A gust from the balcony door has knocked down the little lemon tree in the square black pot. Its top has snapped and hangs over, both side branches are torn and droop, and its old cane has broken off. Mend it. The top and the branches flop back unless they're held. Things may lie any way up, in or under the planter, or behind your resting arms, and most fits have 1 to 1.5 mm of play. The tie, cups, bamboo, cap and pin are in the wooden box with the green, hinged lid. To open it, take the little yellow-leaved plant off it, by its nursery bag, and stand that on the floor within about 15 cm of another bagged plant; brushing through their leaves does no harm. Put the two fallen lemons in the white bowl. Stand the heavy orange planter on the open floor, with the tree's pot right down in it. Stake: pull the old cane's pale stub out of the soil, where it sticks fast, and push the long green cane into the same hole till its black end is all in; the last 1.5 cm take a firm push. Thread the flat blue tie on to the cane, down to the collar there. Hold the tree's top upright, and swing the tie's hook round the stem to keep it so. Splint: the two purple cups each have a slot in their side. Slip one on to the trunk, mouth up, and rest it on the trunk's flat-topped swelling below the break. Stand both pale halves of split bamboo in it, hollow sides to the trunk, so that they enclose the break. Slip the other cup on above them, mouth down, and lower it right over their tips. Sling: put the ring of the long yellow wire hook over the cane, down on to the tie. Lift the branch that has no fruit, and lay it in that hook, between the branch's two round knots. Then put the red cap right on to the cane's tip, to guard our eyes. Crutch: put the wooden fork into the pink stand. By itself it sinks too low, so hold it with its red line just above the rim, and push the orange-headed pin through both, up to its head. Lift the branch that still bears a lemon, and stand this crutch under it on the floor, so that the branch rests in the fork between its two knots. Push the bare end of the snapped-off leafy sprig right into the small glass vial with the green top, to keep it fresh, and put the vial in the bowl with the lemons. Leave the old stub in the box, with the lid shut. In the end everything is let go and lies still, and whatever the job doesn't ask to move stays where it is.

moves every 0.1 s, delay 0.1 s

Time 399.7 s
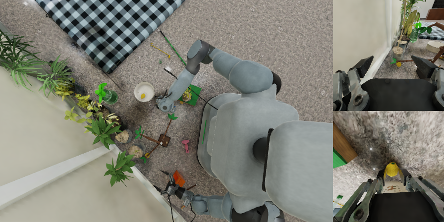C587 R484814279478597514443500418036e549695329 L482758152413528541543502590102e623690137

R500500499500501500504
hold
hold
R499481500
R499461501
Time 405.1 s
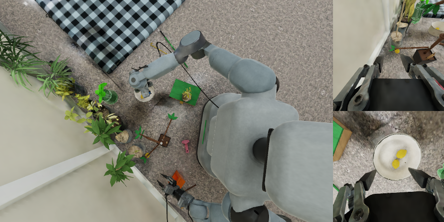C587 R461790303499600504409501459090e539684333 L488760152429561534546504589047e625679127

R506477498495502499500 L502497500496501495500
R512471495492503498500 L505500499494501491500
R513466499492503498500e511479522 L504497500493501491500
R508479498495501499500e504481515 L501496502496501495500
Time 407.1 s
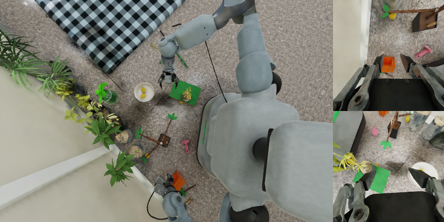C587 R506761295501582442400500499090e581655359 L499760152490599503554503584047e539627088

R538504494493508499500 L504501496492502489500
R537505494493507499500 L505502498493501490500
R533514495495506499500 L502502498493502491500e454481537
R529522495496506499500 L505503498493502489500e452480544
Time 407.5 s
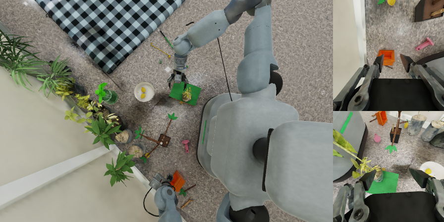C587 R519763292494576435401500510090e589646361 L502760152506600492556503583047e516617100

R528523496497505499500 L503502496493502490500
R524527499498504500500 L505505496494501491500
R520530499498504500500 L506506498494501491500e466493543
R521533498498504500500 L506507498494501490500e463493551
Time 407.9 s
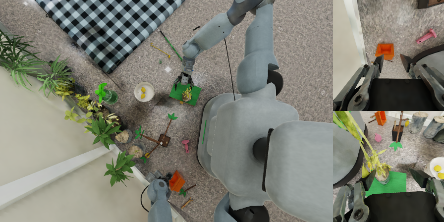C587 R528772291489573432401500517090e590646361 L505761151520597484558502581047e501612115

R514521500 L501504495495501494500
R514521500500502499500 L505510493495501494500
R512526499499503501500 L510515494494501491500e475510542
R520533497498504500500 L510518496494501490500e472513552
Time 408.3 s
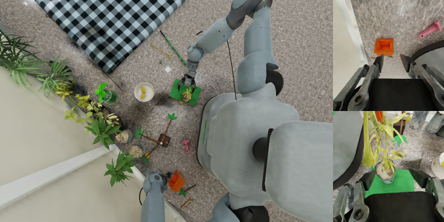C587 R534782290485572432402500520090e590651360 L508764150531592476559501581047e491612129

R514522500 L503511494495501494500
R506508502e505506498 L506518492497500497500
R498500502e505502499 L509529492499500498500e487523526
L512532492499500497500e486526533
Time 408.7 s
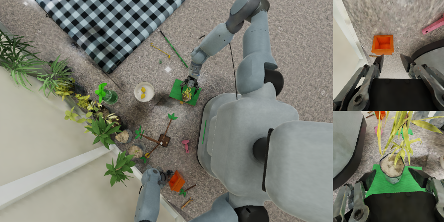C587 R538789289484571431403500523090e591656359 L511771149538588472559500580047e484617142

L506519491498501498500
L505516493
L505518496e494514520
L506517496e494514524
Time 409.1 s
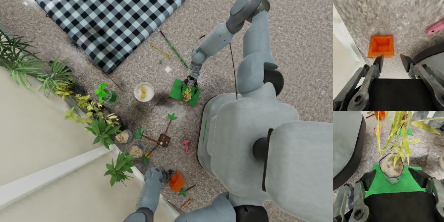C587 R538789289484571431403500523090e591656358 L514780147540587471560499580047e480625150

L504512494
L503510494
L503509497
L502508498e498507511
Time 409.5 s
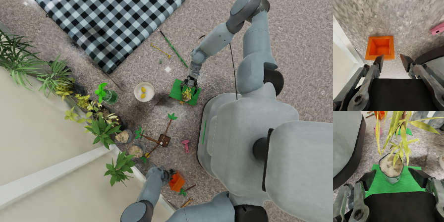C587 R538789289484571431403500523090e591656358 L516785145540587471560499580047e479629156

L502508498e498507512
L502507497
L502507497
L501505498
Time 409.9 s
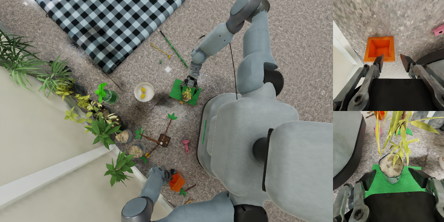C587 R538789289484571431403500523090e591656358 L516788144540587471560499580047e478632158

L500502499
hold
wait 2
R503503503
R505506507
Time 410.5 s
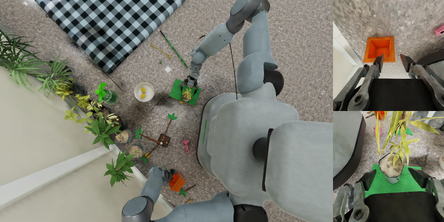C587 R538789290484571431403500523090e591656358 L516789144540587471560499580047e478633158

R505507505
R503506501
R501508493
R499511490
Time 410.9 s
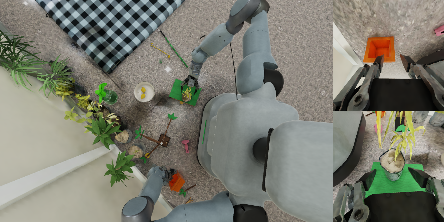C587 R539792291484571431403500523090e591658358 L516789144540587471560500580047e478633158

R499511489
R499509492
R498507494
R498506495
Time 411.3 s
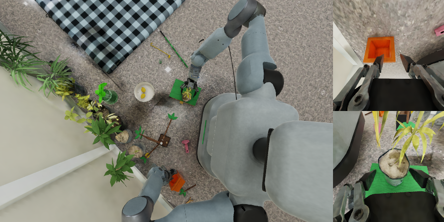C587 R539796287484571431403500523090e591663356 L516789144540587471560500580047e478633158

R498505495
R499505495
R499505495
R499505496
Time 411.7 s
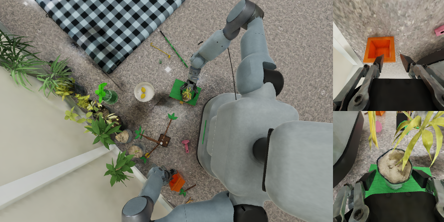C587 R538798285484571431403500523090e590665356 L516789144540587471560500580047e478633158

R499503498500500500460
R499501500501500500460
R500500501501500500460
R501499499500500500460
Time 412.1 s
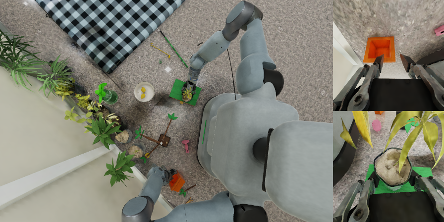C587 R537799284484571432403500523059e590666355 L516789144540587471560500580047e478633158

R501499499499500500460
R501499499499500500460
R501499499500500500460
R501499499500500500460
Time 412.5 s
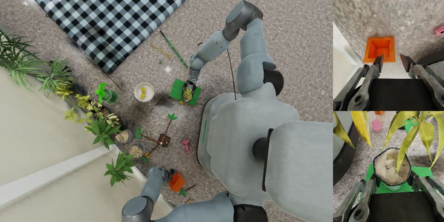C587 R538799284484571432403500523055e590666355 L516789144540587471560500580047e478633158

hold
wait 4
R500489499
R499478499
R495479498
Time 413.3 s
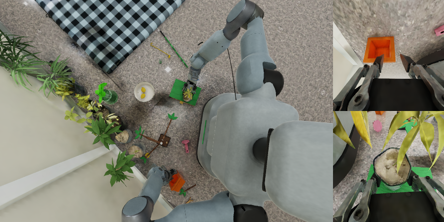C587 R538796285484572432403500523055e590664356 L516789144540587471560500580047e478633158

R491484495499501501490
R482489493499503501490
R475490492499504501490
R466490489499506501490
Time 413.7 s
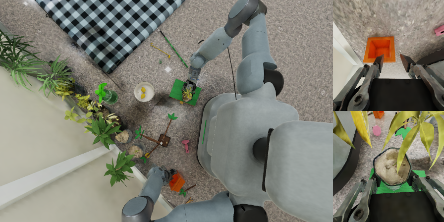C587 R535791283483571432403501526055e590660357 L516789144540587471560500580047e478633158

R462489486500507501490
R461488486500506501490
R472490489499504502490
R472491490499504502490
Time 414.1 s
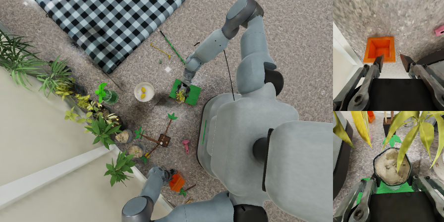C587 R523788279477572434406500534055e589663357 L516789144540587471560500580047e478633158

R467492489499506500490
R459488486499507501490
R471490490499504502490
R472490490499504502490e499511495
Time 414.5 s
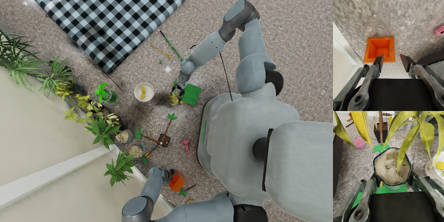C587 R512786275472572436409501541055e587667355 L516789144540587471560500580047e478633158

R466491489500506501490e498514494
R460487486499507501490
R473490490499505501490
R471490491499505502490
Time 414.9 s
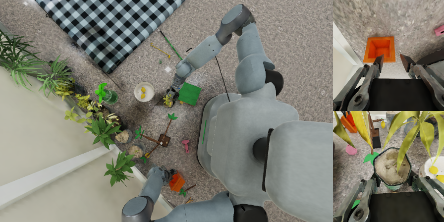C587 R501784271467572438412501547055e585671353 L516789144540587471560500580047e478633158

R467490489499506501490
R459487486499507502490
R471489492500504502490
R472490491499504501490
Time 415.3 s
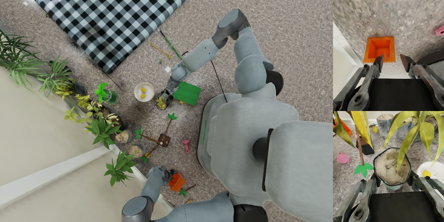C587 R490781268462572441416500554055e582676351 L516789144540587471560500580047e478633158

R466492491499507500490
R458489488499508502490
R470491494500505502490
R471494495500505501490
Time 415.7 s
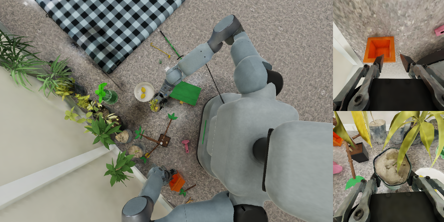C587 R479779264458571444421500561055e578682347 L516789144540587471560500580047e478633158

R464497495500508501490
R457494492499509502490e487523482
R471495495499506501490e492516487
R471498498499506501490
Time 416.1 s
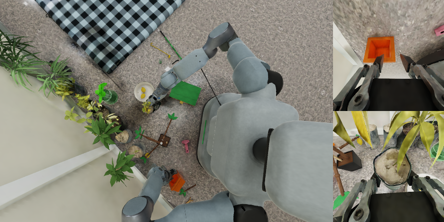C587 R467779261452571448426500568055e574688342 L516789144540587471560500580047e478633158

R465503499500508500490
R457501497500510501490
R470498499499507501490
R472502500499507501490
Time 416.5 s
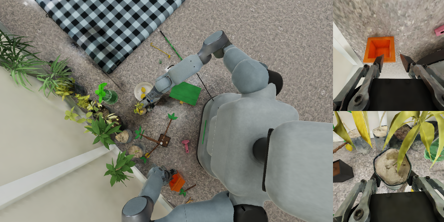C587 R455781260447571454434500575055e568694336 L516789144540587471560500580047e478633158

R465507502500509501490
R460506500499510501490
R472502502500507501490
R473505504500507501490
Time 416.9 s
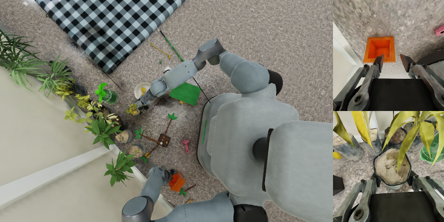C587 R444784260442571460443500582055e563700329 L516789144540587471560500580047e478633158

R467510504500509500490
R461511503499511500490
R472505503499508501490
R473506504500507501490
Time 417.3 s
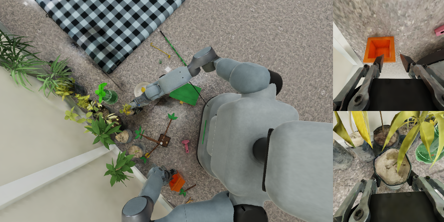C587 R433789260438571467452500588055e557704321 L516789144540587471560500580047e478633158

R467510505500509501490e478504479
R461509503499511501490
R474506503500507501490
R479507503500506500490
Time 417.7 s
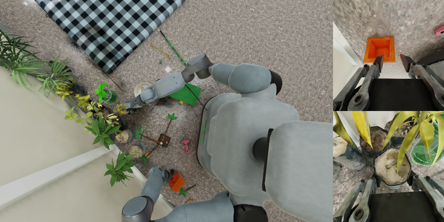C587 R422794261435571474463500593055e549706312 L516789144540587471560500580046e478633158

R475510505500507500490
R477512502499506501490
R484514503499504501490
R493511505
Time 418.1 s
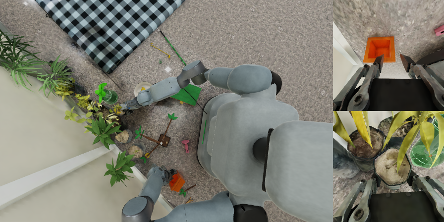C587 R415799262433571479470500595055e543707305 L516789144540587471560500580046e478633158

R495509503
R495508499
R497509498
R497507499
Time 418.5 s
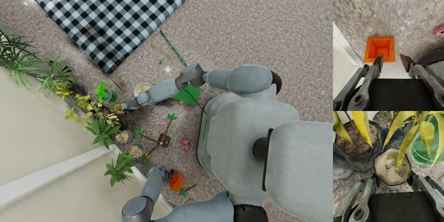C587 R414805263433571480471500596055e541707301 L516789144540587471560500580046e478633158

R496505500
R495503499e492496498
R496502499e492496500
R496502500
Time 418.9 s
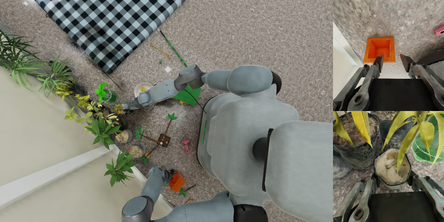C587 R414808263433571480471500596055e539706299 L516789144540587471560500580046e478633158

R496503500
R496501498500500501530
R498499498500500500530
R499499499500500500526
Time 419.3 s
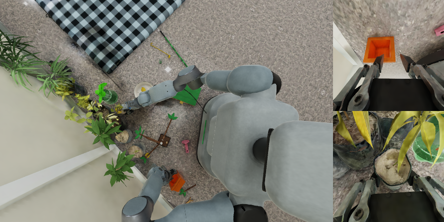C587 R413809263432571480471500596066e538706298 L516789144540587471560500580046e478633158

R499499500500500500509
hold
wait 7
L507513497
L513525493500498500500
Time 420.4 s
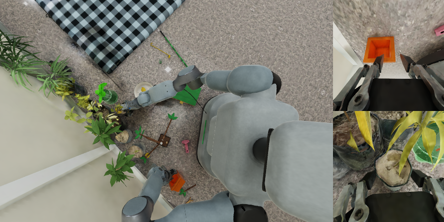C587 R413809262432571480471500596083e538706298 L517790144540587471560500580046e478634158

L515525492
L512522493
L509519495
L509516495500498500500
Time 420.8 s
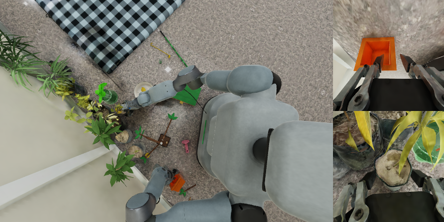C587 R413809263432571480471500596083e538706298 L522799141540587471559500581046e479643157

L507513496
L506511497
L505509499
L503507499
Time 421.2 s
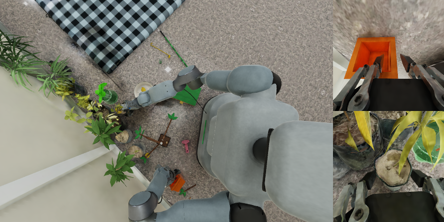C587 R413809263432571480471500596083e538706298 L524804140540587472558500582046e480648157

L503506498
L503507498
L504507498
L503505499
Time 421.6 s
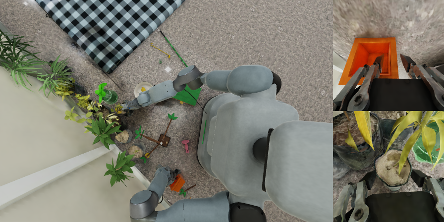C587 R413809263432571480471500596083e538706298 L525807139540587472558500582046e480651156

L502502500500500500460
L500501500500500500460
L500500500500500500467
L500500501500499500483
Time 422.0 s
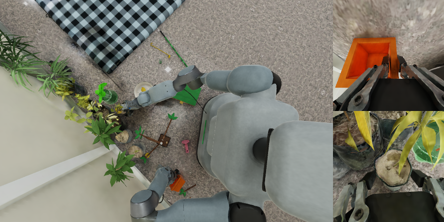C587 R413809263432571480471500596083e538706298 L526807138541587472558500582018e481651156

L500501500500499500483
L500501500500500500483
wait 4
L501485500
L500470500
L502461500500499499484
L503460496499499500484
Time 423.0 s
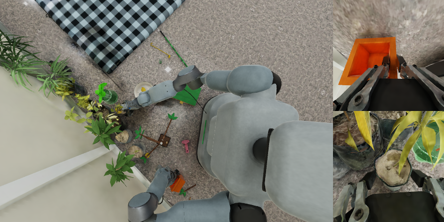C587 R413809263432571480471500596083e538706298 L525801140540587472558499582017e480646156

L504474496499500499484
L505489497
L504497497
L503497497
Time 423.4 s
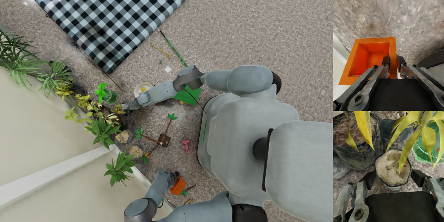C587 R413809263432571480471500596083e538706298 L525793139540587472558499582017e479638154

L503497497
L503497497
L502498498
L501499499
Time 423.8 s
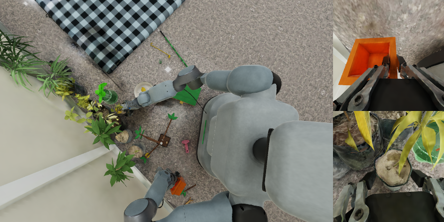C587 R413809263432571480471500596083e538706299 L525793139540587472558499582017e479637154

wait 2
R513486504 L500488502502498507490
R527472508 L499476505504496514490
R531466507 L503468506505494516490
R530464500 L506468507506494516490
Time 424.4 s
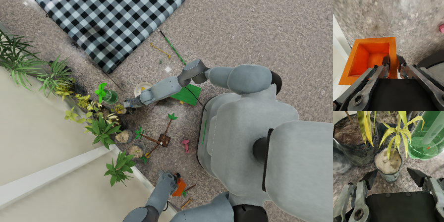C587 R420803267433572481472499596083e546706308 L524787140529593477554505584017e480630149

R523472500498498502500 L506468506506495515490
R518481504498496502500 L506468506505495515490
R520487513498493502460 L504472506504495514490e515480471
R522487521498491502460 L504476505504496511490e514486474
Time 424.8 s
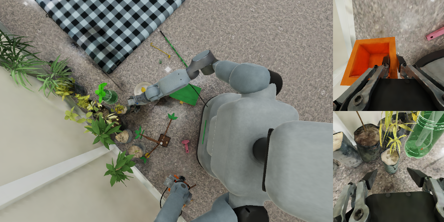C587 R429793269432570477468501595078e557704320 L524775142507599485546510588017e485618138

R525489525499490502460 L502479505504496511490
R516493513499494502478 L500487503502497507490
R517495513499494501490 L503496501
R522491514498490502500
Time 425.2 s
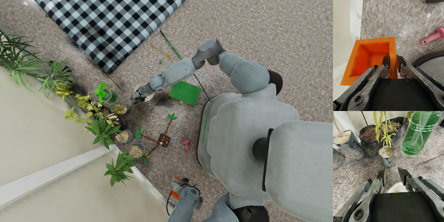C587 R437789277434568468458502591034e564698331 L525768143497599489541511591017e489614131

R525490528500490502500 L497500501
R518494517500493501500 L497500501
R518494514499493502500 L497500501
R523491516498490502500 L497500501
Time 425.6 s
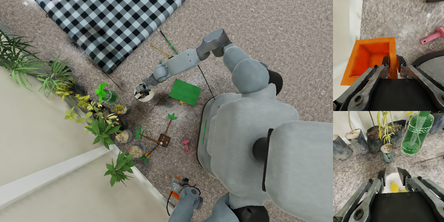C587 R444785285436565459447502585033e569691339 L526768143497599489541511591017e489614131

R527492527499490501500 L497500501
R518495519499493501500 L498500501
R519496518499493501500e511492507
R523492519499491502500e512490509
